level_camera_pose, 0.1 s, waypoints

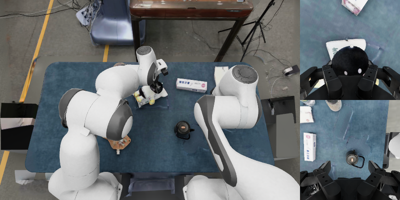R 262 790 270, 1 100 1, -2 1 -100, 85. L 27 1039 507, 18 98 -10, 43 -17 -89, 63. Camera 1112, -1 93 38, 100 1 0
R566698318501600501498501400085 L507760377518598490543483411063

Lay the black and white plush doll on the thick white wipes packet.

L507763377519598491543484411023
